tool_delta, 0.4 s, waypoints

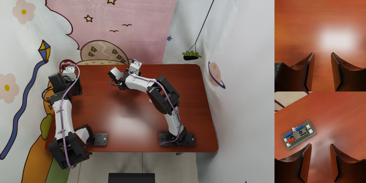R -33 888 550, 38 55 74, 87 5 -49, 37. L -361 822 448, 1 65 76, 100 -1 -1, 33. Camera 970, -2 89 46, 100 2 0

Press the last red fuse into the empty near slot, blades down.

R521559485476477533501 L500500500500500500499
